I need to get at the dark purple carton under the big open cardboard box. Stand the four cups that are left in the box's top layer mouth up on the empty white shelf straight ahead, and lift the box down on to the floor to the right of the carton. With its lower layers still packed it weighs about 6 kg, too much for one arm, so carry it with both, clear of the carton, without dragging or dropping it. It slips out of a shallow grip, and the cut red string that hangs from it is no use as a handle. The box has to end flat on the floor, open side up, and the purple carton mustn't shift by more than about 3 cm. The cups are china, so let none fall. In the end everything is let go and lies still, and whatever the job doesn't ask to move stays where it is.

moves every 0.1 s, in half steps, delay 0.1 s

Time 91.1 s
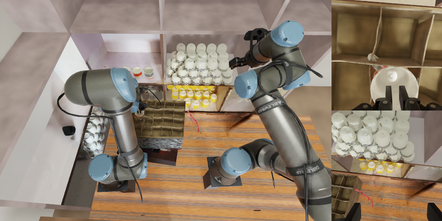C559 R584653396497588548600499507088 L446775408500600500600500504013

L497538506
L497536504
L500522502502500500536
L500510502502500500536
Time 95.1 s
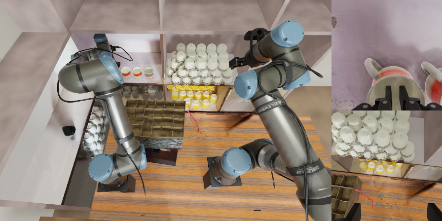C559 R584653396497588548600499507088 L398746479500600507600500503014

L500500500
hold
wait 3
R492518499498500500460 L500482500516500501500
R484534499494502501460 L500466498530500501500
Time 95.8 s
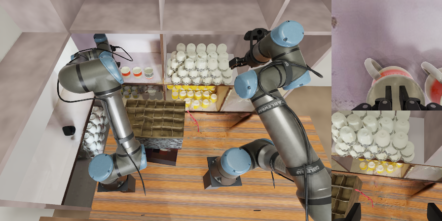C559 R584654396498588547600499507087 L398745479500600509600500504014

R464572496490504500460 L500442488550500502500
R452596496486506500468 L501430480556500503500
R438626494482506499483 L506448428538500502500
R434636495482506501493 L511474384512500500500
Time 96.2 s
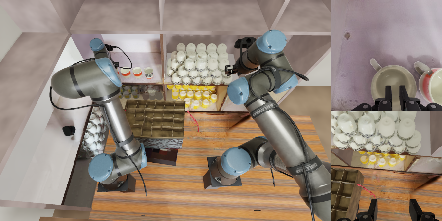C559 R577667396499591541600500504043 L399736476499593536600500504014

R430644495480506501500 L518518353488502500500
R430644493480506501500 L524540352482504499500
R430644493478508500500 L529572359478506500525
R430646493480508501500 L534584364476506500525
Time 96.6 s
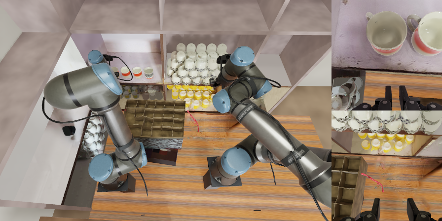C559 R565693395500596529600500500040 L402738451499595532600500502015

R428646493480508501500 L535596372475506502524
R430644493480506501500 L537594370473508502511
R430644493480506501500 L537596372476508500500
R430644493478506500500 L539596371474508500500
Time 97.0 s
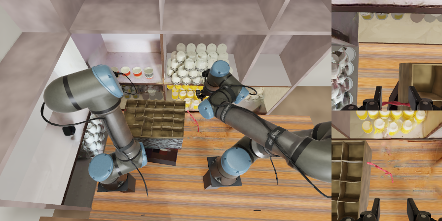C559 R552719394500599517600501495040 L408755427500599517600501498039

R431646491476508500500 L535588382478506500500
R433646491473510502500 L532582392478506500500
R436648494482506501500 L523558423484504499500
R438648494492502501500 L515544444488504500500
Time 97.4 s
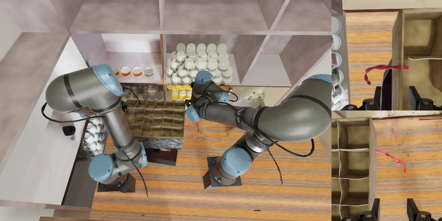C559 R539746392500600502600500490040 L414770406500600503600500494040

R448636496 L508520475
R456622495 L504512488
R470588497
R478564497
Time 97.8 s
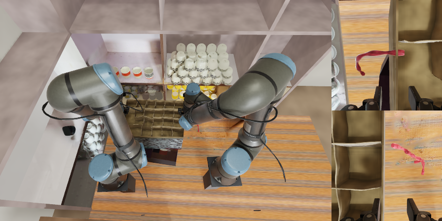C559 R530769392500600500599500490040 L416774401500600500600500492040

R490528498
R496512499
hold
hold
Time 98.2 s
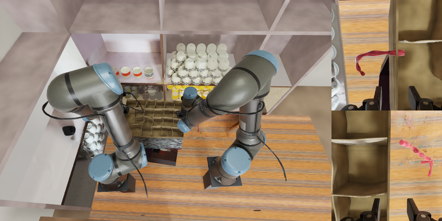C559 R528775392500600500599500490040 L416774401500600499600500492040

hold
R496514499500502498500 L496514497
R490526496500504498500 L494530497
R490550496 L494552497
R496562497 L498566498
R500560498500500500477 L500560498500500500477
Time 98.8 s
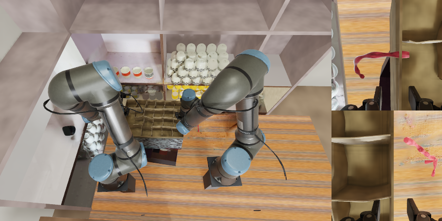C559 R527781391501600500599499488040 L415780401500600500600500492040

R502548498500500500477 L500548498500500500477
R500524498500500500466 L500524498500500500466
R502512498500500500481 L500512498500500500483
R500500500500500500489 L500500500500500500489
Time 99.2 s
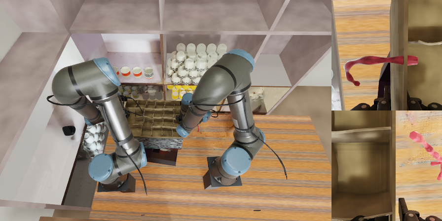C559 R527788391501600500599499488012 L415788401500600500600500492010

hold
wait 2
R500500500500500500490 L500500500500500500490
hold
hold
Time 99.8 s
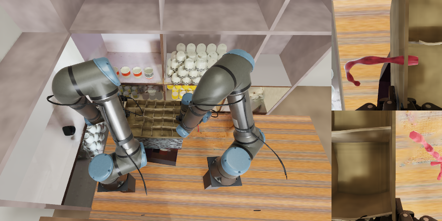C559 R527788391501600500599499488005 L415788401500600500600500492005

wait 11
L500498500
hold
R500498500
L500496500
L500496500
R500496500 L500496500
R500496500 L500496502
R500496500 L500494502
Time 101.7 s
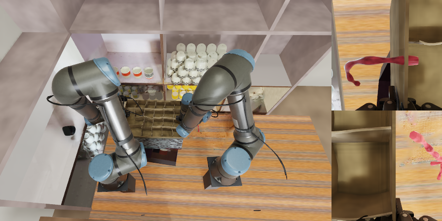C559 R527788391501600500599499488005 L415788401500600499600500492004

R498496502 L498494502
R498496502 L497494504
R497496504 L497496504
R495498503 L497496506
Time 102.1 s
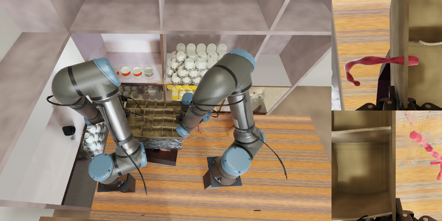C559 R527788391501600500599499488005 L416788400500600499600500492004

R495498503 L497496506
R495498503 L497496506
R495498503 L497496506
R497498504 L497496506
R495496503 L497494506
R495496503 L497494506
R495494503 L497494506
R497494504 L497494506
R495494503 L497492506
R495494503 L497492506
R495494503 L497492506
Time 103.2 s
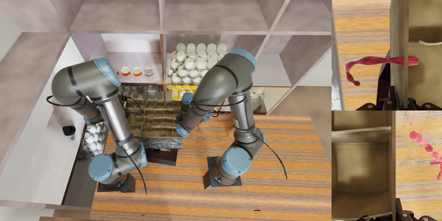C559 R527787391501600500599499488005 L416787400500600499600500492004

R497494504 L497492506
R495496503 L497492506
R495496503 L497492506
R496494501 L497494506
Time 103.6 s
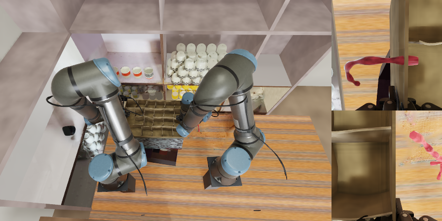C559 R527787391501600500599499488005 L415786400500600499600500492004

R498494502 L497494506
R498494502 L497494506
R497494504 L497492506
R498494502 L497492504
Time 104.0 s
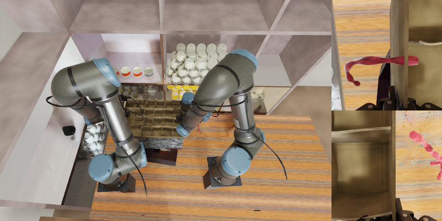C559 R527786391501600500599499488005 L415786400500600499600500492004

R498494502 L499492504
R500496502 L501494504
R502496502 L503494507
R504496503 L505494505
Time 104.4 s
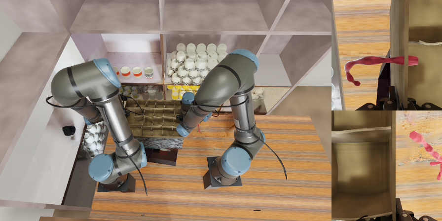C559 R528786391501600500599499488005 L416786400500600499600500492004

R506494503 L505494505
R506494503 L507494505
R508496503 L507494505
R508496503 L509494506
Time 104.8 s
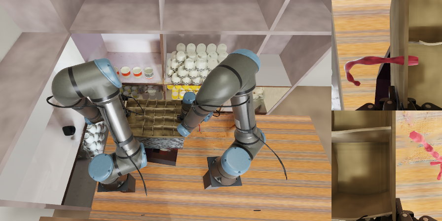C559 R529786391501600500599499488005 L417785400500600499600500492004

R510496504 L509494506
R510496504 L511494506
R510496504 L511494506
R510496504 L511494506
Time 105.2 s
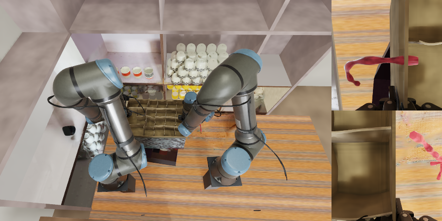C559 R531785391501600500599499488005 L419785400500600499600500492004

R510496504 L511494506
R510496504 L511494506
R510496504 L511494506
R510496504 L511494506
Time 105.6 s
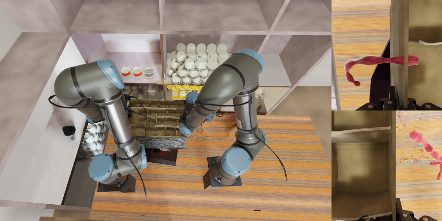C559 R534785391501600500599499488005 L422785400500600499600500492004

R510496504 L511494506
R512496504 L511494506
R512496504 L511494506
R512496504 L511494506
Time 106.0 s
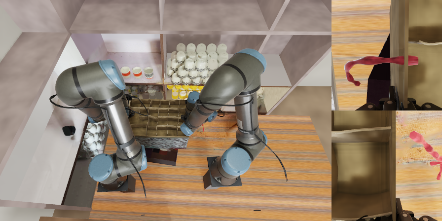C559 R536785391501600500599499488005 L424785400500600499600500492004

R510496504 L511494506
R510496504 L511494506
R510496504 L511494508
R510496504 L511494508
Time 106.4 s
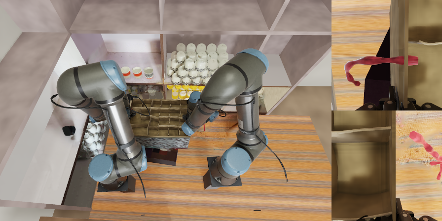C559 R538785391501600500599499488005 L427784400500600499600500492004

R512496504 L511494508
R512496504 L511494506
R512496504 L511494506
R510496504 L511494506
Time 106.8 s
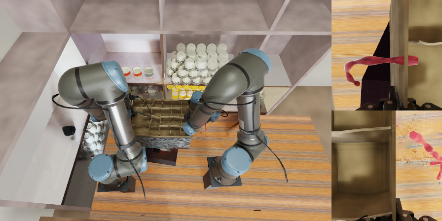C559 R541785391501600500599499488005 L429784400500600499600500492004

R510496504 L511494506
R510496504 L511494508
R512496504 L511494508
R512496504 L511494508
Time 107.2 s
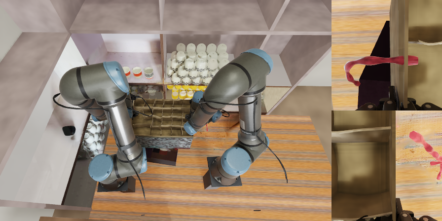C559 R543784391501600500599499488005 L431784400500600499600500492004

R512496504 L511494506
R510496504 L511494508
R510496504 L509494508
R506498503 L507494507
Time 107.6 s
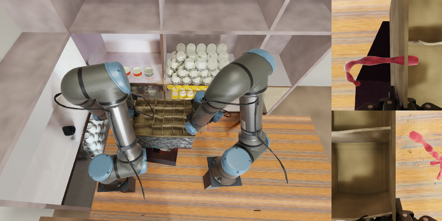C559 R545784391501600500599499488005 L434784400500600499600500492004

R506498503 L505496505
R506498503 L505494507
R508496503 L507496507
R503496505 L503496507
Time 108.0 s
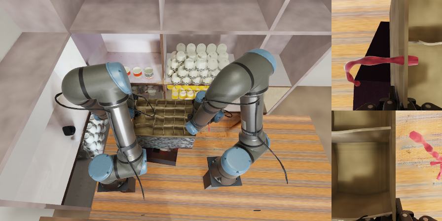C559 R547784391501600500599499488005 L435784400500600499600500492004

R503496505 L503496507
R502498502 L503496507
R504498503 L505494507
R504498503 L505494507
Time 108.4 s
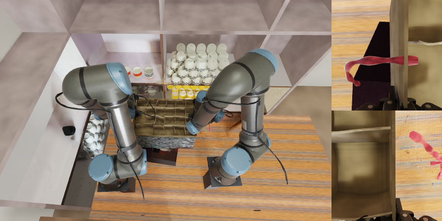C559 R548784391501600500599499488005 L436784400500600499600500492004

R503498505 L503496507
R501498504 L503496507
R502496502 L503496507
R504496503 L503496507
